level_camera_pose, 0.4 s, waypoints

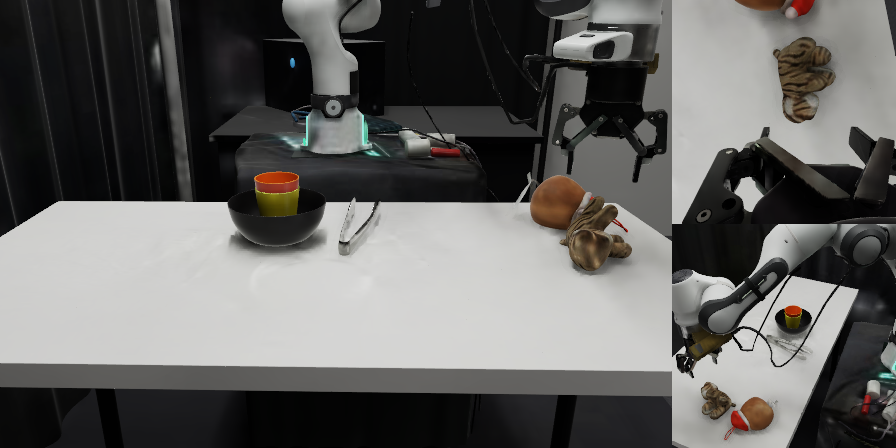R 391 229 815, 0 100 -1, 91 0 -41, 85. Camera 373, 0 34 94, 100 1 0
R598557454500600499591500459085

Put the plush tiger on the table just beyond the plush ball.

done
